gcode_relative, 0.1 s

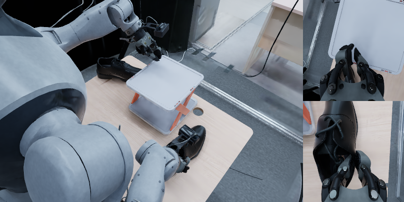R 307 -258 69, 56 -5 -83, -5 -100 2, 6. L 548 79 220, 20 -65 -73, -96 -29 0, 0. Camera -31 -405 836, 48 43 -77, 67 -74 0

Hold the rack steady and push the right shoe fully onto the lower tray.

T1 G91 G1 X1.0 Y-0.2 Z8.8 A-0.1 B-0.2 C0.0 S0.2
